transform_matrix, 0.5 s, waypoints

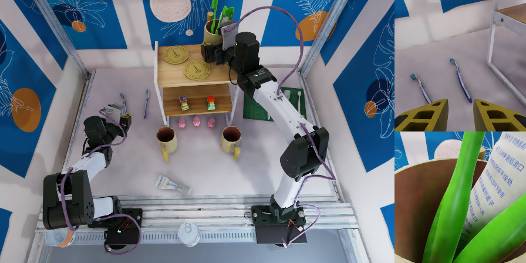R 513 -79 406, 89 44 -15, 44 -90 0, 82. L 375 289 167, 91 -29 -30, -32 -94 -8, 20. Camera -164 -7 960, 50 0 -87, -2 -100 -1
right matrix: 0.138 0.442 0.886 0.513 0.064 -0.897 0.438 -0.079 0.988 -0.004 -0.152 0.406; gripper: 0.082
left matrix: 0.260 -0.325 0.909 0.375 -0.168 -0.943 -0.288 0.289 0.951 -0.078 -0.300 0.167; gripper: 0.020

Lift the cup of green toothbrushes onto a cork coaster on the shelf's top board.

right matrix: 0.136 0.440 0.888 0.512 0.062 -0.898 0.435 -0.079 0.989 -0.005 -0.149 0.401; gripper: 0.068
left matrix: 0.259 -0.325 0.909 0.375 -0.169 -0.942 -0.289 0.289 0.951 -0.078 -0.299 0.167; gripper: 0.021
